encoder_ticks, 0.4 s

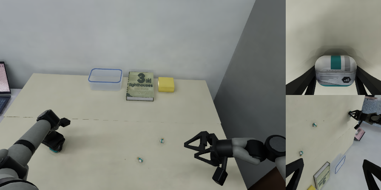R joints 29 77 42 -125 -29 -69 -17, 346 -207 236, 25 81 -54, -2 56 83, 89. L joints -36 32 -31 -61 -6 60 -53, 493 372 15, 2 0 -100, -49 -87 -1, 53. Camera -16 -10 849, 72 -3 -69, -1 -100 3
2381,2922,2529,626,1713,1260,1859,89,1637,2413,1691,1359,1980,2730,1449,53

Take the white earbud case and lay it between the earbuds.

2347,2953,2455,629,1718,1300,1880,89,1637,2480,1673,1245,2053,2766,1441,12
